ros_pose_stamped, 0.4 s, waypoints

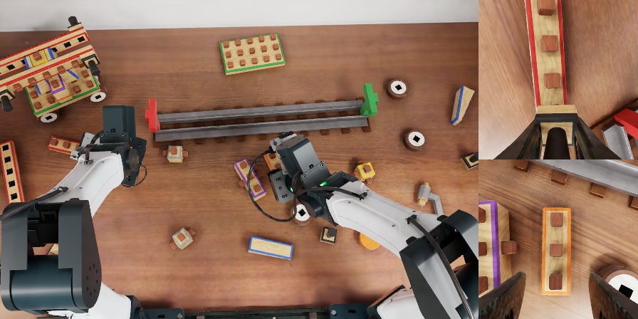R 313 -76 51, 47 19 -86, 37 -93 0, 57. L 361 282 45, 36 19 -91, 91 -30 29, 31. Camera 31 29 898, 35 0 -94, -3 -100 -1
right_pose: {position: {x: 0.3133, y: -0.0760, z: 0.0515}, orientation: {x: -0.948, y: -0.181, z: -0.257, w: 0.049}}
right_gripper: {position: 0.0569}
left_pose: {position: {x: 0.3614, y: 0.2823, z: 0.0445}, orientation: {x: 0.780, y: 0.590, z: 0.205, w: 0.032}}
left_gripper: {position: 0.0308}

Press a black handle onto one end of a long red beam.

right_pose: {position: {x: 0.3132, y: -0.0759, z: 0.0514}, orientation: {x: -0.948, y: -0.182, z: -0.257, w: 0.049}}
right_gripper: {position: 0.0570}
left_pose: {position: {x: 0.3672, y: 0.2851, z: 0.0441}, orientation: {x: 0.779, y: 0.592, z: 0.205, w: 0.032}}
left_gripper: {position: 0.0000}
